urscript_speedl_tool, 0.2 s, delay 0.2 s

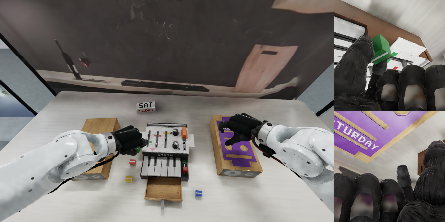R 226 464 286, -42 91 -3, 8 0 -100, 37, tips -10 -117 186, -13 -171 185, -4 -125 121, 9 -128 111, 20 -126 100. L -117 506 253, 30 94 -18, 44 3 90, 15, tips 7 127 183, 0 161 181, 1 124 124, 13 124 111, 23 124 101. Camera 613, -1 74 67, 100 1 0

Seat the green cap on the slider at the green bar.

speedl(in_tool([0.000, 0.000, 0.000, 0.00, 0.00, 0.00]), a=5) # right
rq_move(159) # right
set_thumb([0.000, 0.000, 0.000]) # right
set_index([0.000, 0.000, 0.000]) # right
set_middle([0.000, 0.000, 0.000]) # right
set_ring([0.000, 0.000, 0.000]) # right
set_little([0.000, 0.000, 0.000]) # right
speedl(in_tool([-0.037, 0.187, -0.009, -0.28, 0.03, -0.86]), a=5) # left
rq_move(255) # left
set_thumb([0.000, 0.000, 0.000]) # left
set_index([0.000, 0.000, 0.000]) # left
set_middle([0.000, 0.000, 0.000]) # left
set_ring([0.000, 0.000, 0.000]) # left
set_little([0.000, 0.000, 0.000]) # left
